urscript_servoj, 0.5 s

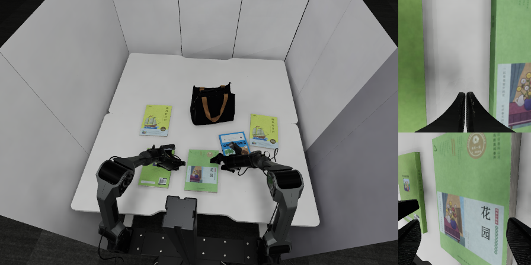R joints 11 114 -59 73 43 -43, 360 -90 83, 16 72 -68, -3 -68 -73, 79. L joints -22 110 -58 -26 27 0, 339 117 47, 18 -32 -93, -3 -95 32, 0. Camera -127 -21 1084, 56 3 -83, 8 -100 1
servoj([0.1960, 1.9946, -1.0228, 1.2807, 0.7556, -0.7576]) # right
rq_move(52) # right
servoj([-0.3793, 1.9115, -1.0132, -0.4612, 0.4703, 0.0001]) # left
rq_move(255) # left

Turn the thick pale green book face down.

rq_move(49) # right
servoj([-0.3117, 1.9688, -1.0697, -0.8445, 0.5385, 0.3528]) # left
